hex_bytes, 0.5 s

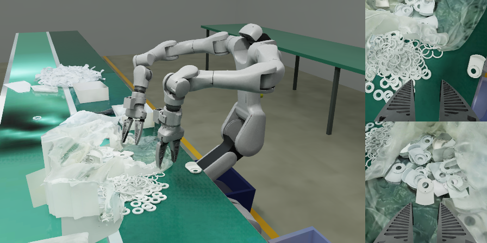R -254 742 1756, -18 90 -39, -90 1 43, 63. L -65 692 1424, -12 98 13, 76 1 65, 66. Camera 810, 0 34 94, 100 0 0

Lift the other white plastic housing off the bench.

81C7D395978578883677580B7EE7E880B804803736
